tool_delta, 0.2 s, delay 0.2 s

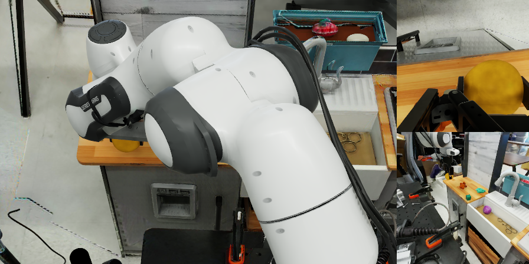R -155 1152 779, 1 100 0, -99 1 15, 64. Camera 1232, 0 82 57, 100 0 0

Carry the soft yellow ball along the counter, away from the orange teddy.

R496546496500500500460
